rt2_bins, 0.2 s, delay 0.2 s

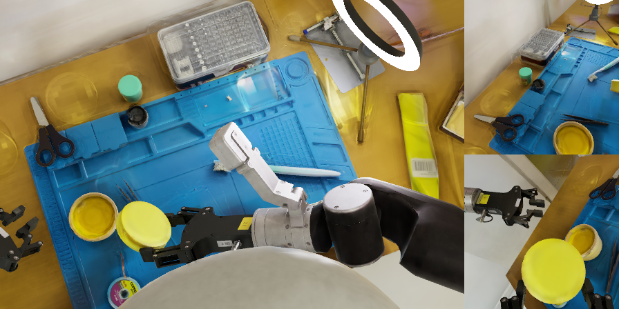R 271 27 136, 34 85 -40, 55 -53 -65, 66. L 364 197 107, 39 -70 -60, -88 -48 -1, 17. Camera 110 -8 1107, 23 -9 -97, -36 -93 0

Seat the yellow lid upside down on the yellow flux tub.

0 130 129 114 83 106 142 39 128 128 128 128 128 128 189
